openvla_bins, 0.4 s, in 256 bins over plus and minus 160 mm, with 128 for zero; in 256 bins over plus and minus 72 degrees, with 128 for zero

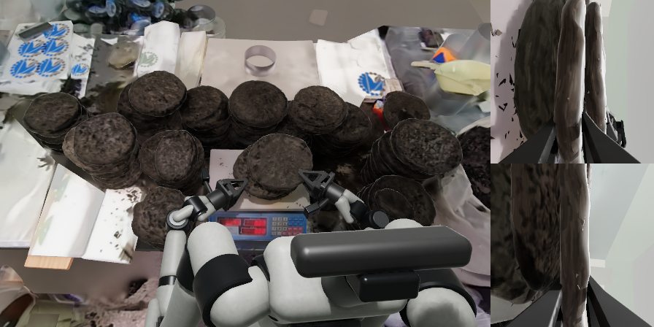R 177 35 919, -78 -48 40, -7 -57 -82, 16. L -4 63 937, 76 -43 48, 18 -57 -80, 19. Camera 1079, 5 -50 -87

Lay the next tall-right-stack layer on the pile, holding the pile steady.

126 129 135 123 133 125 102 129 127 128 128 128 127 0
